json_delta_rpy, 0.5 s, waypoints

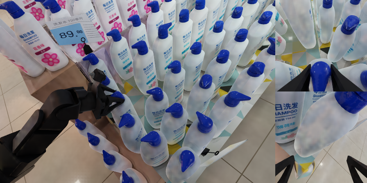R 444 -229 135, 80 0 -60, 29 -87 39, 99. L 596 44 220, 68 -39 -62, -50 -87 0, 36. Camera 440 -205 597, 43 42 -80, 46 -86 -21

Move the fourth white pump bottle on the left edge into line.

{"left": {"position": {"x": 0.9, "y": -1.2, "z": 22.9}, "rotation": {"roll": 0.2, "pitch": -0.1, "yaw": 0.1}, "grip": 0.00}}
